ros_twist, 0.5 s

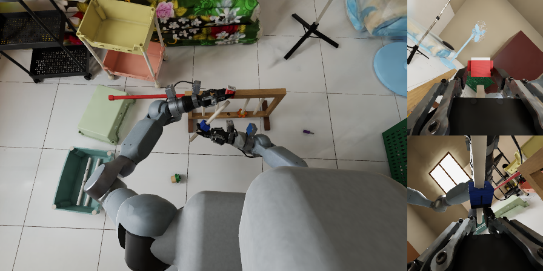R 351 149 292, 7 97 25, 80 10 -60, 15. L 474 33 431, 22 -95 24, -74 0 67, 52. Camera 75 114 1201, 28 1 -96, 6 -100 0

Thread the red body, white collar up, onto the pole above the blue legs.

right_twist: {linear: {x: 0.000, y: 0.000, z: 0.000}, angular: {x: 0.00, y: 0.00, z: 0.00}}
right_gripper: {position: 0.000}
left_twist: {linear: {x: -0.028, y: 0.001, z: -0.029}, angular: {x: 0.00, y: 0.00, z: 0.00}}
left_gripper: {position: 0.010}
